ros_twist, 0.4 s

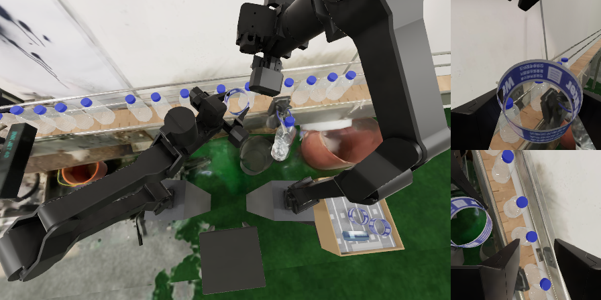R 306 -62 330, 42 33 -84, 91 -17 38, 32. L 247 -21 242, 72 -69 -11, -70 -71 -7, 63. Camera -17 1 635, 31 2 -95, 1 -100 -2

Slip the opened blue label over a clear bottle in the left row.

right_twist: {linear: {x: -0.003, y: 0.003, z: -0.002}, angular: {x: -0.01, y: 0.01, z: 0.01}}
right_gripper: {position: 0.034}
left_twist: {linear: {x: 0.006, y: 0.005, z: 0.000}, angular: {x: 0.00, y: 0.01, z: 0.01}}
left_gripper: {position: 0.060}
